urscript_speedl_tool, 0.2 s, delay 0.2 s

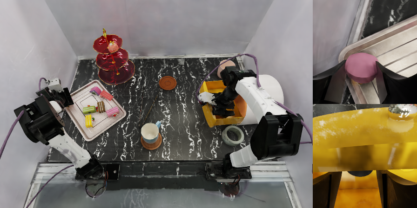R 301 723 387, -17 99 -1, -5 0 100, 59. L -544 814 520, -23 57 79, 96 0 28, 45. Camera 848, -2 86 51, 100 2 0

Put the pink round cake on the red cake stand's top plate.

speedl(in_tool([0.000, 0.000, 0.002, 0.00, 0.00, 0.00]), a=5) # right
rq_move(97) # right
speedl(in_tool([0.000, 0.000, 0.000, -0.01, 0.00, -0.01]), a=5) # left
rq_move(255) # left
